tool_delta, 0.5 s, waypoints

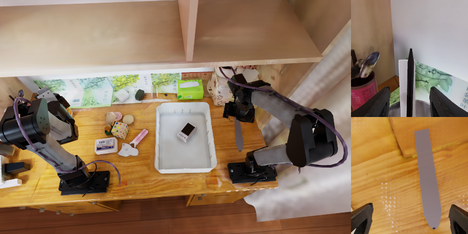R 274 759 439, 9 99 13, 97 -5 -25, 74. L -567 695 511, -69 2 72, 72 -1 69, 39. Camera 858, 0 86 51, 100 0 0

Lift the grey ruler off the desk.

R515525526508505484501 L498500500501498502501
